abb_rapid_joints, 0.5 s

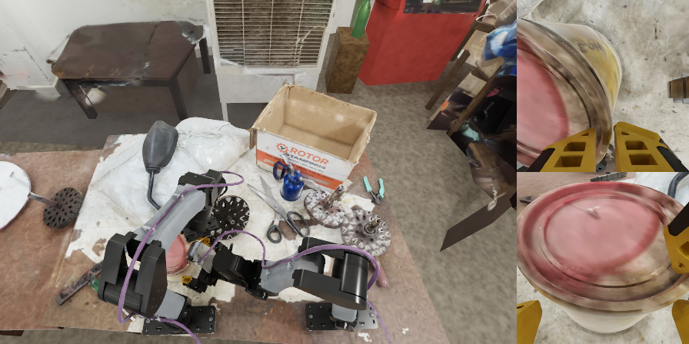R joints 72 103 36 43 4 1, 148 194 89, 35 84 -41, 93 -37 2, 93. L joints -19 88 64 -78 -11 -46, 208 191 118, -14 25 -96, 42 -86 -29, 10. Camera -83 20 899, 56 -2 -83, -2 -100 1
T_ROB_R: MoveAbsJ [72.2,103.5,36.0,43.2,4.2,0.6], vmax, fine, tool0;
T_ROB_R: g_MoveTo 92.6;
T_ROB_L: MoveAbsJ [-19.0,88.4,63.7,-77.7,-11.1,-46.3], vmax, fine, tool0;
T_ROB_L: g_MoveTo 9.5;

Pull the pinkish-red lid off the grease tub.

T_ROB_R: MoveAbsJ [72.3,105.0,36.1,45.1,4.7,-0.4], vmax, fine, tool0;
T_ROB_R: g_MoveTo 93.0;
T_ROB_L: MoveAbsJ [-23.0,90.0,66.7,-78.8,-5.8,-50.3], vmax, fine, tool0;
T_ROB_L: g_MoveTo 0.0;
